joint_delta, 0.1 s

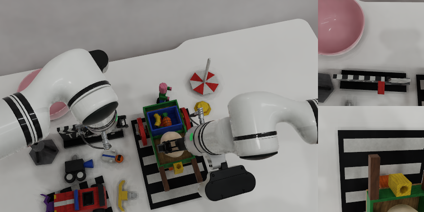R joints 58 98 -149 -90 40 62 -93, 362 -33 98, 35 21 -91, -6 98 20, 49. L joints -72 -90 148 75 -66 -68 -72, 414 106 145, 26 1 -96, 1 -100 0, 11. Camera 111 68 804, 45 -11 -89, -25 -97 0

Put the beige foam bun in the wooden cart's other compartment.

R496504496507495493498457 L500500500500500500500501
